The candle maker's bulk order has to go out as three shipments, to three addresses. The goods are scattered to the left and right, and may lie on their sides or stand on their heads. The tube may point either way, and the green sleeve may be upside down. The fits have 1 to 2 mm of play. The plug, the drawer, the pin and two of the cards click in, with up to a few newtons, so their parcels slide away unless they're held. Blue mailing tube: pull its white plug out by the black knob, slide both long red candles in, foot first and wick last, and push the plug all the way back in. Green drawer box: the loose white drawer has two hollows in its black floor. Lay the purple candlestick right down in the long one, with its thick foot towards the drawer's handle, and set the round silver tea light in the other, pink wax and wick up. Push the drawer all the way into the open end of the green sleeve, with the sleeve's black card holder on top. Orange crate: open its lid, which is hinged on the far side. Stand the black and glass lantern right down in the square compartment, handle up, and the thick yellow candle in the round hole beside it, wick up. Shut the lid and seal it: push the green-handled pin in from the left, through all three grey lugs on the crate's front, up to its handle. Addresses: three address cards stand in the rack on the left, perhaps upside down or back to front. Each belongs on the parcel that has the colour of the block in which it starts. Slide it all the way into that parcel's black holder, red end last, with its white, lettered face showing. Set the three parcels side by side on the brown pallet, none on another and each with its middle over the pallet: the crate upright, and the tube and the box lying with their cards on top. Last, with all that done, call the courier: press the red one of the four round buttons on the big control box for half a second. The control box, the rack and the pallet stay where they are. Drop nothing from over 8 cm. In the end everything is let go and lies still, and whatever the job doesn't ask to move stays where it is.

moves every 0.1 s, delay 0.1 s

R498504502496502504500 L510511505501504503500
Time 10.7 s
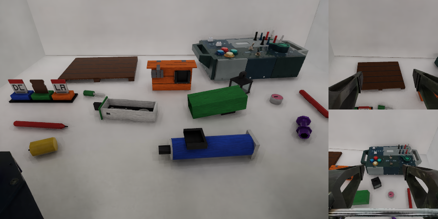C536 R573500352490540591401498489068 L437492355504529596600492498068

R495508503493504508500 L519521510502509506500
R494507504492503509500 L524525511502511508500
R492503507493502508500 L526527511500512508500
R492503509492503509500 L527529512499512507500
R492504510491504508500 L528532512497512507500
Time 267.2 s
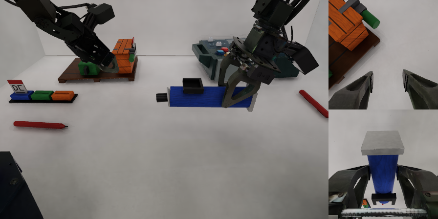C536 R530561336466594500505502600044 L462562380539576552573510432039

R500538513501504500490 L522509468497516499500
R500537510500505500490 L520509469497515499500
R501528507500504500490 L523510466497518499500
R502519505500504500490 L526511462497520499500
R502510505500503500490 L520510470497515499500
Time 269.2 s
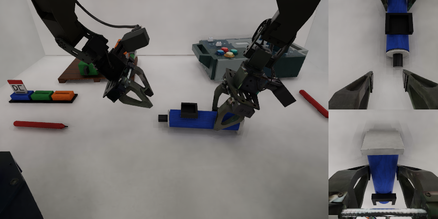C536 R530580340466594502510501600044 L492569347569572500496504400039

L504513487496507499500
L503512488496505499500
L502510490496503499500
L501509492496501500500
L500508492496501500500
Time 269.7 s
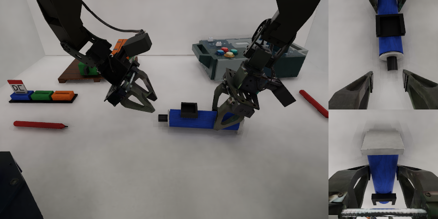C536 R530580340466594503510501599044 L493570345570571495490503401039

L500508492496500500500
L499508493496500501500
L499508493496500501500
L500505494
L500503496
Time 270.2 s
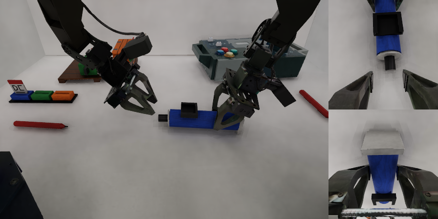C536 R530580340466594503510501599044 L493572344570571493489501401039

L499502498
hold
hold
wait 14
L503506496500499500500
L507510492500497500500
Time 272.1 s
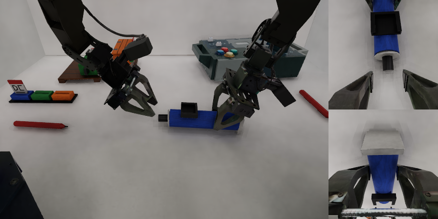C536 R530580340466594503510501599044 L493572344570571493489500401039

L505509493
L508508497
L509508501
L510507502
L508504503
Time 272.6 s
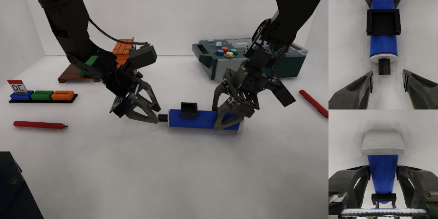C536 R530580340466594503510501599044 L496576342570571494493499400039

L507504503
L508504504
L508505503
L509505503
L507504503
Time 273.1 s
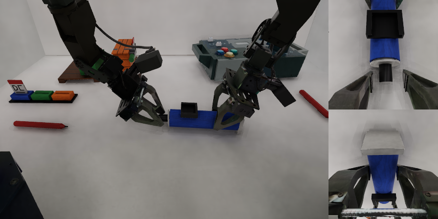C536 R530580340466594503510501599044 L499578342570572494492499400039

L505502503
L503501502
L503500502
L503500503
L503500502
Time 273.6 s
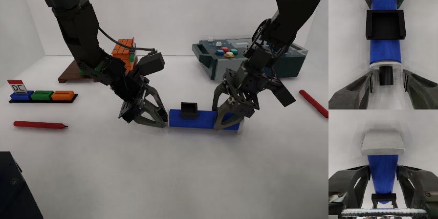C536 R530580340466594503510501599044 L499579342570571494493499400039

L502499503
L502499502
hold
hold
hold
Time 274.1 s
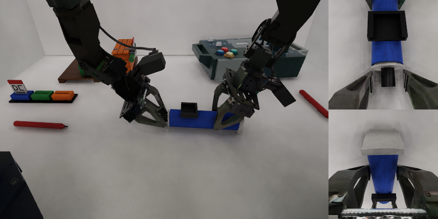C536 R530580340466594503510501599044 L500579342570572494492500400039

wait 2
L500500499501501500469
L499500499501500500469
L495500500500500500483
L490500501500499500492
L486500500499500500492
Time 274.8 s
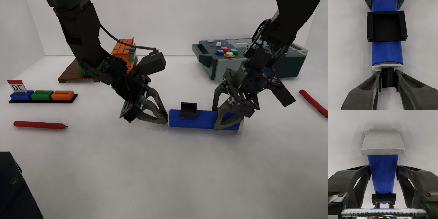C536 R530580340466594502510501599044 L499579343570572494491501400017

L483500501499499500492
L481500502
L482500502
L485500502
L486500500
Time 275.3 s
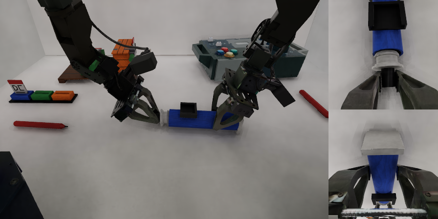C536 R529579340465594502510501599044 L495579343570571494491501400017

L487500499
L487499500
L489499499
L492499499
L494499499
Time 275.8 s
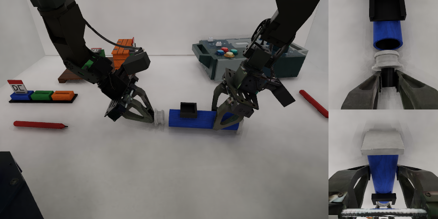C536 R529579340465594502510501599044 L492579344570571494491501400017

L495499499
L495499499
L495500498
L497499499
hold
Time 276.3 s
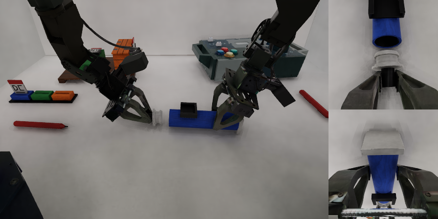C536 R529579340465594502510501599044 L490579343570571494491501400017

hold
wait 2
L498488486501500507490
L496475472502501515490
L497482465502503517490
L499494468503504514490
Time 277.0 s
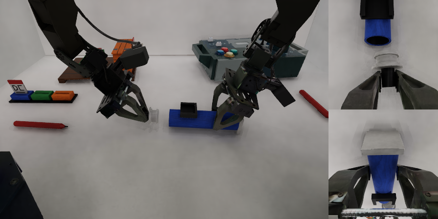C536 R529579340465594503510501599044 L489573336560580495492500400017

L498502475502502511490
L498504480501501509490
L500503485500501507490
L501506491500501504490
L502509495
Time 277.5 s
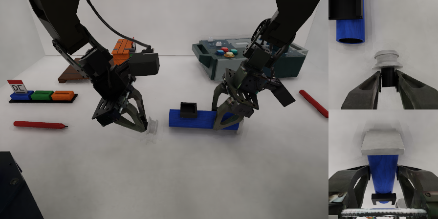C536 R529579340465594503510501599044 L488574329549587497491501400017

L501511497
L501510496
L501510496
L501512495
L501512495
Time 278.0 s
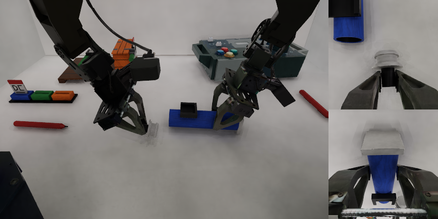C536 R529579340465594503510501599044 L488576329549587497491502400017

L502509496
L502507496
L501505496
L502505496
L501505496
L501505496
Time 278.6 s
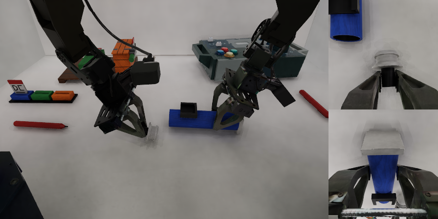C536 R529579340465594502510501599044 L488578329549587497491501400017

L502503497
L501502499
hold
hold
hold
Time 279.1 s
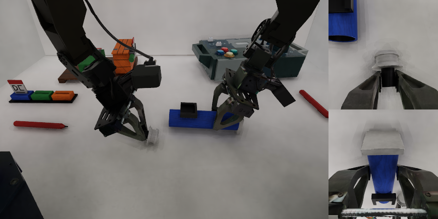C536 R529579340465594502510501599044 L488579328548588496490500400017

R499499502501500501515 L500499499500500500519
R498498505501500501515 L500498499500500500519
R501492503501501501510 L499498498500500500513
R504485501
R508476500 L497493499
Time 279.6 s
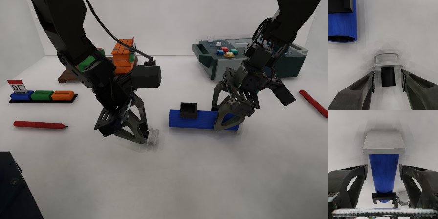C536 R530578340465594503510501599057 L488579328548588495490500401034

R510471499 L495487501
R512470499500499499500 L491478502
R513471497 L486473501
R514480499501490498500 L484470502500500499500
R516488501503483497500 L483471502
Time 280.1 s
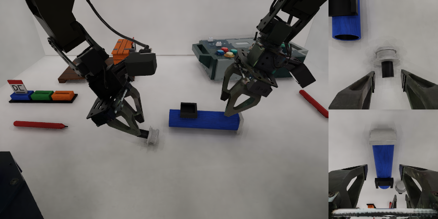C536 R534567339465594503509501600057 L485572328548588495489500401034

R522494504503479496500 L486480508503493499500
R525494509505479496500 L490488514508486498500
R529494512505479496500 L487493515509481499500
R532494513505479496500 L483494516510478500500
R535494513505479496477 L477495515509477502500
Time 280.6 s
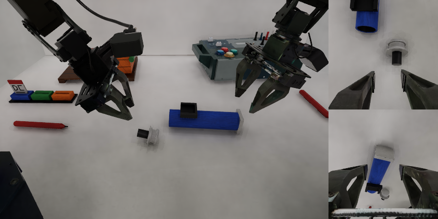C536 R546565340471596496477498597057 L480565333549587510503509400034

R536495513505479497477 L474496514508476503500
R537496513505479497488 L471497512506476505500
R537496514505479496500 L469498510505475506500
R539497513505479496500 L467498509504476507500
R539498513505478496500 L466499508502476507500
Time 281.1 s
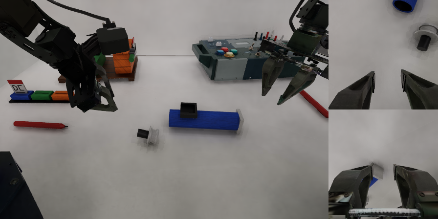C536 R564564343478597492442494581035 L468563339533587536538523410034

R540500513505479496500 L467500506500476507500
R540501513505479495500 L466501505499477507500
R540502513505479495500 L466502504497477507500
R540503513504479496500 L466502504495476506500
R540503513504479496500 L468503503493476505500
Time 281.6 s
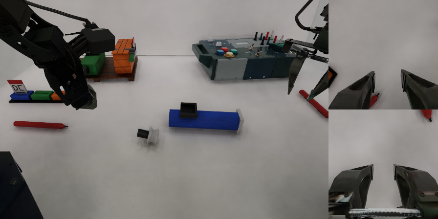C536 R581565346486599492417493556035 L454564341510591541561527426034

R539503513504480496500 L470502503492475503500
R538505513505480495500 L472503502490474500500
R538505513505479495500 L475504502491475499500
R536507513505479495500 L477505502490475499500
R533508513505480495500 L478505502490477499500
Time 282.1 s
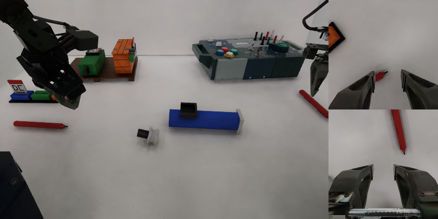C536 R597567349494600494403496525035 L442566341495595529583521448034

R522506511504487497500 L485503502494485499500
R517509510504487497500 L487503502494485497500
R514512510504485497500 L488503502494485497500
R513511508503487497500 L488504501494486497500
R508506507502494498500 L488505500493486497500
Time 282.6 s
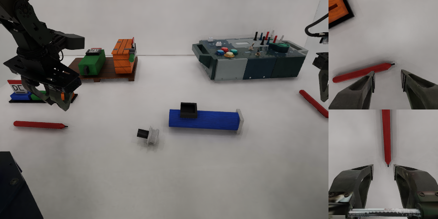C536 R604572351499600498400499502035 L436568341493598517593513465034

R504502506 L489505500493486496500
R502501505 L490505500493487496500
R502499506 L493502502496491498500
R502500505 L494503501497492498500
R502500506 L495504500496492497500
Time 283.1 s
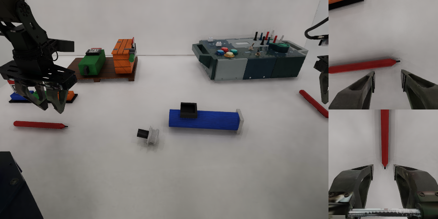C536 R605572351500600498400500500035 L433570340496600507598506479034

R502499505 L494506499495490496500
R501499503 L494506498494490496500
R501500502 L495504500496493497500
L496501501498473499500
L498500502500453500500
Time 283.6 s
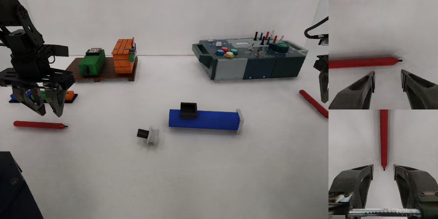C536 R605572352500600499400500500035 L432572339500600500600500498034

L498500501500442500500
L498499501500440500500
L497499501501439500500
L497499502501439501500
L497499501501440501500
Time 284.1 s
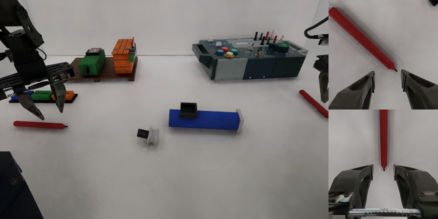C536 R605572352500600499400500500035 L432572339500600500558500581034

L497499501501440501500
L497499500500463500500
L498499500500486500500
L498499500500496500500
L497499500
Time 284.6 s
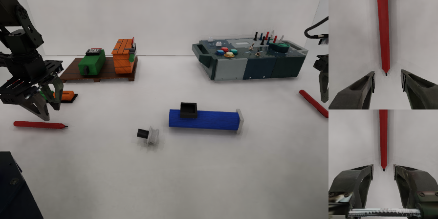C536 R605572352500600499400500500035 L432572339500600501512499599034

L497499499
L497499499
hold
hold
hold
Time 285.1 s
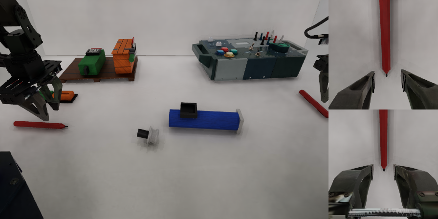C536 R605572352500600499400500500035 L432572339500600500510500599034

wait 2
R499507497 L501507499
R499513495 L501514498499500501500
R498512493 L501514497
R498512494 L502514496
R498513495 L502515496
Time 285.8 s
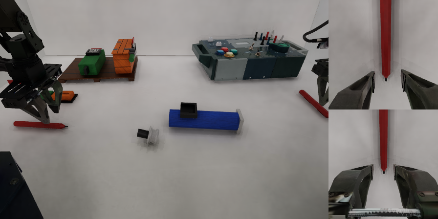C536 R605576352500600500400500500035 L431576339499600500509500600034

R498514495 L502515496
R499510495 L502510497
R499508496 L503509497
R499508497 L503509498
R499509498 L502510498500502500500
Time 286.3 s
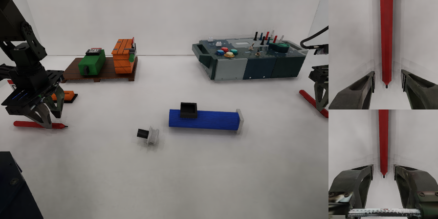C536 R605579352500600500400500500035 L431579339499600500509500600034

R500508500 L502510499
R501506501 L503508499
R500503502 L502505498
L502504497
L503503497
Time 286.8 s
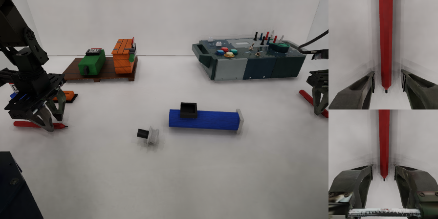C536 R605582352500600499400500500035 L431581340499600501509499600034

L502503497
L502503497
L502502498
hold
L502501498
hold
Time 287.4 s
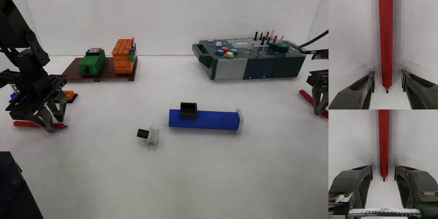C536 R605582352500600499400500500035 L432582339499600501510499599034

hold
hold
hold
R500500500501499500472 L500499501501500500472
R500500499500499500472 L500497503501500500472
R500485499500500500485 L500484501500500499485
